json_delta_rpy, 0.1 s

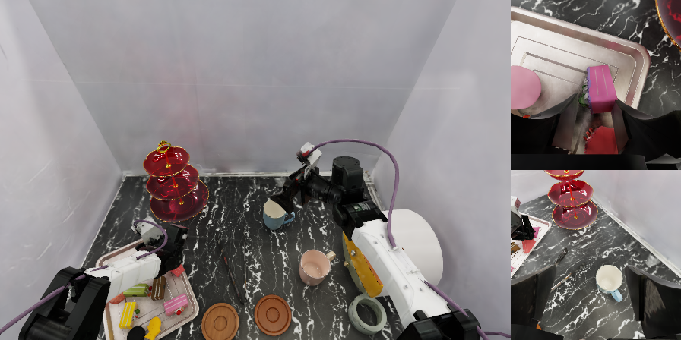R 423 -114 313, 60 77 -21, 79 -62 0, 94. L 358 306 35, 54 62 -56, 75 -66 0, 42. Camera -52 -33 857, 70 0 -71, 0 -100 0

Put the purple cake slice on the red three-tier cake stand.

{"right": {"grip": 1.00}, "left": {"position": {"x": 0.3, "y": -0.1, "z": 0.3}, "grip": 0.00}}
